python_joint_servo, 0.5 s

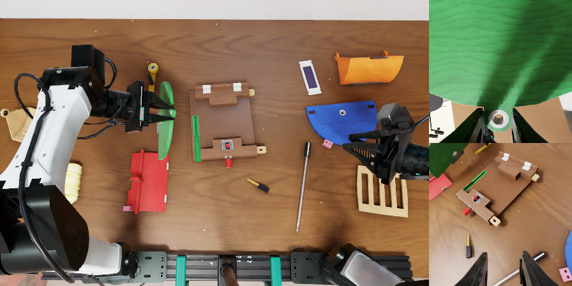R joints -32 76 63 -78 -57 -76, 251 -243 232, 46 71 -54, 74 -64 -21, 23. L joints 3 97 76 -63 55 -81, 336 140 192, 13 -80 -59, 97 -1 23, 20. Camera 63 34 786, 32 0 -95, 1 -100 0
right.servo_j([-0.563, 1.334, 1.105, -1.360, -1.000, -1.324])
right.gripper.move(0.023)
left.servo_j([0.057, 1.700, 1.331, -1.096, 0.955, -1.422])
left.gripper.move(0.020)

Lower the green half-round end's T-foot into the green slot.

right.gripper.move(0.022)
left.servo_j([0.021, 1.710, 1.137, -0.961, 1.319, -1.598])
left.gripper.move(0.008)
